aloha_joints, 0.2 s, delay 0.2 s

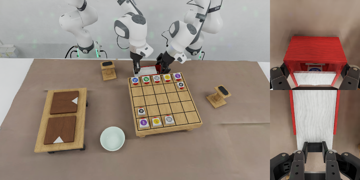R joints 32 -4 17 -137 -1 134 -47, 312 -34 65, 2 -1 -100, 99 15 2, 30. L joints -36 -18 -15 -163 -56 158 -98, 291 103 29, 7 -43 -90, 98 17 -1, 81. Camera 1052 -54 873, -59 1 -81, 0 100 2
[-0.625, -0.322, -0.258, -2.840, -0.971, 2.750, -1.705, 0.92, 0.566, -0.071, 0.298, -2.388, -0.020, 2.335, -0.822, 0.34]

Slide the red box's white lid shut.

[-0.625, -0.310, -0.258, -2.829, -0.969, 2.751, -1.704, 0.47, 0.578, 0.001, 0.325, -2.303, -0.013, 2.309, -0.786, 0.00]
